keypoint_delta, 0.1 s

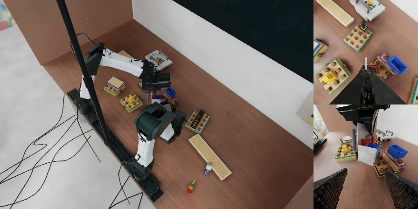R 18 983 674, -38 28 88, 92 1 40, 82. L -20 935 808, 7 81 58, 100 -4 -7, 4. Camera 1070, 0 81 59, 100 0 0

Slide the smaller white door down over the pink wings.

R500500500496500498504500502 L505522491487507492496506490
